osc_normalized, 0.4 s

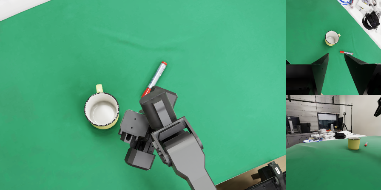R 424 46 241, 49 19 -85, 67 -71 23, 41. Camera 242 135 1365, 21 -11 -97, -43 -90 1

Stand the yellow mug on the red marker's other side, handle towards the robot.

[0.171, 0.103, -0.226, -0.111, 0.133, 0.581, 0.05]
